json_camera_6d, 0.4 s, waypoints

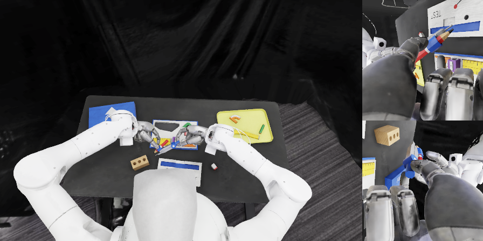R -16 105 1013, -80 57 20, 14 49 -86, 14, tips -41 -85 195, -40 -105 195, -22 -77 99, -3 -78 93, 16 -85 82. L -113 116 1008, 46 82 34, -7 -35 94, 31, tips -49 73 197, -50 112 197, -28 75 100, -8 77 94, 9 86 86. Camera 1154, 0 -43 -90
{"right": {"position": [-0.016, 0.105, 1.013], "rotation": [0.588, 0.655, 0.475, 0.144, 0.493, -0.858], "gripper": 0.014, "thumb": [-0.041, -0.085, 0.195], "index": [-0.040, -0.105, 0.195], "middle": [-0.022, -0.077, 0.099], "ring": [-0.003, -0.078, 0.093], "little": [0.016, -0.085, 0.082]}, "left": {"position": [-0.113, 0.116, 1.008], "rotation": [-0.883, 0.457, 0.104, -0.070, -0.348, 0.935], "gripper": 0.031, "thumb": [-0.049, 0.073, 0.197], "index": [-0.050, 0.112, 0.197], "middle": [-0.028, 0.075, 0.100], "ring": [-0.008, 0.077, 0.094], "little": [0.009, 0.086, 0.086]}}

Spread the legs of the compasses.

{"right": {"position": [-0.015, 0.105, 1.013], "rotation": [0.587, 0.656, 0.475, 0.144, 0.493, -0.858], "gripper": 0.000, "thumb": [-0.041, -0.085, 0.195], "index": [-0.040, -0.105, 0.195], "middle": [-0.022, -0.077, 0.099], "ring": [-0.003, -0.078, 0.093], "little": [0.016, -0.085, 0.082]}, "left": {"position": [-0.110, 0.120, 1.010], "rotation": [-0.878, 0.465, 0.110, -0.069, -0.351, 0.934], "gripper": 0.029, "thumb": [-0.049, 0.073, 0.197], "index": [-0.050, 0.112, 0.197], "middle": [-0.028, 0.075, 0.100], "ring": [-0.008, 0.077, 0.094], "little": [0.009, 0.086, 0.086]}}
